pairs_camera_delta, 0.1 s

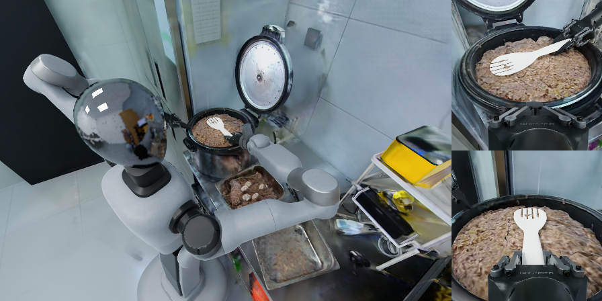R 9 -87 1117, -46 -22 86, 86 -38 35, 34. L -206 -129 1129, 79 33 52, 14 73 -67, 0. Camera 1019, 0 -69 -73

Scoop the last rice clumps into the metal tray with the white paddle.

R: position x=+0 y=+0 z=+0 rotation rx=+0.4 ry=+0.0 rz=+0.0 grip=+22 | L: position x=-2 y=+5 z=+2 rotation rx=-0.6 ry=-0.6 rz=+0.3
